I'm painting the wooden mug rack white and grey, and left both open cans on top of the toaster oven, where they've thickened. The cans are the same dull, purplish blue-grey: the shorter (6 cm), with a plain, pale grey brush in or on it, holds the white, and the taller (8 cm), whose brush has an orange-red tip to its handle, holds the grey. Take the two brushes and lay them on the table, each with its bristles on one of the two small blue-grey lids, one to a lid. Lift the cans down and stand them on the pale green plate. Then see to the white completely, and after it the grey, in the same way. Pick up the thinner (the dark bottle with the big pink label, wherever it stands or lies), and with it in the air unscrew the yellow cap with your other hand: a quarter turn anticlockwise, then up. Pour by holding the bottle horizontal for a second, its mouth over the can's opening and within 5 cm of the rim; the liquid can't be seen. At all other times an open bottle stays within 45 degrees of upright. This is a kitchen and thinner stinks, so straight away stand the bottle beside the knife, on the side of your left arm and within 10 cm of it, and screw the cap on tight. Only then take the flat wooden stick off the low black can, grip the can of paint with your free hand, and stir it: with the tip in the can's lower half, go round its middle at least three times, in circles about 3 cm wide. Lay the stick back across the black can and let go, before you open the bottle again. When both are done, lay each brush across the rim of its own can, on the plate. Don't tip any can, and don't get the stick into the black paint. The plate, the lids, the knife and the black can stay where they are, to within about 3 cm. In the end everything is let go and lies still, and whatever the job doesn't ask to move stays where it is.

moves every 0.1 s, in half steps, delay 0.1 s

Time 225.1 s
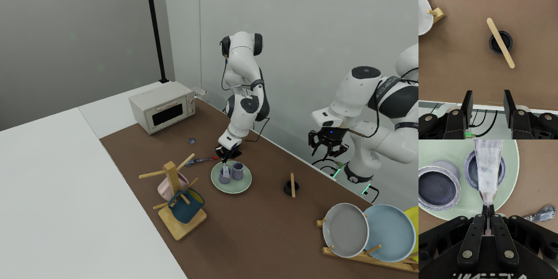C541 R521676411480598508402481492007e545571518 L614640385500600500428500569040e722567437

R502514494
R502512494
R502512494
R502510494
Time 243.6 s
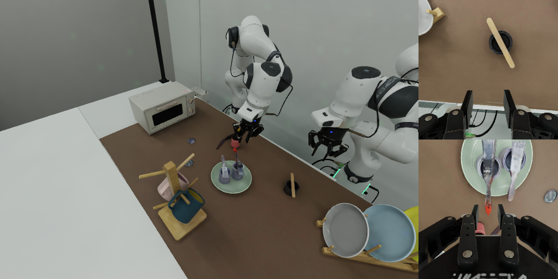C541 R541645414487599506401488491033e553563529 L614640385500600500428500569040e722567437

R496504495
R497504498
hold
hold
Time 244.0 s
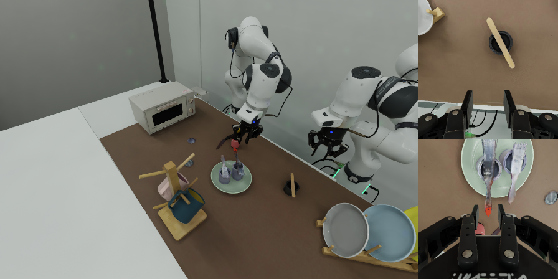C541 R541646413488599506401489491033e552564528 L614640385500600500428500569040e722567437

R500496503
R500496503
R500498503
hold
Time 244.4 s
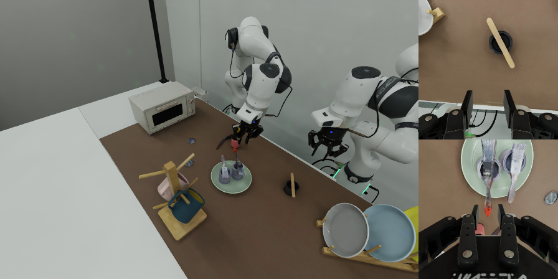C541 R541646413488599506401489491033e552564528 L614640385500600500428500569040e722567437

hold
hold
hold
hold
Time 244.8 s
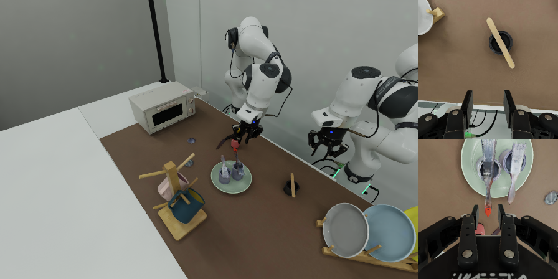C541 R541646413488599506401489491033e552564528 L614640385500600500428500569040e722567437

hold
hold
hold
hold
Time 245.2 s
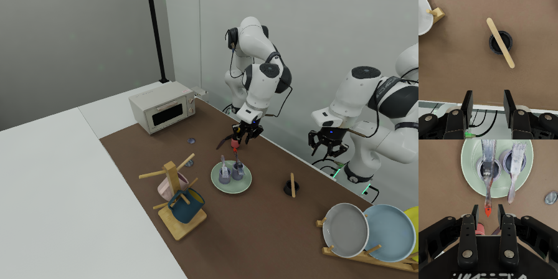C541 R541646413488599506401489491033e552564528 L614640385500600500428500569040e722567437

done
